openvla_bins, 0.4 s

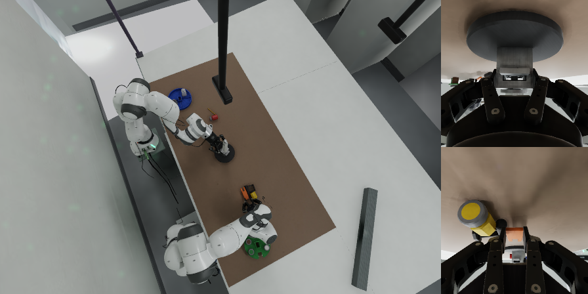R 182 350 1369, -25 -40 88, -93 35 -10, 29. L 25 24 1455, 66 65 38, 60 -76 26, 55. Camera 1453, 0 -31 -95

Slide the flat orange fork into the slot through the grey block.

121 84 133 127 120 100 0 128 128 128 128 128 128 44
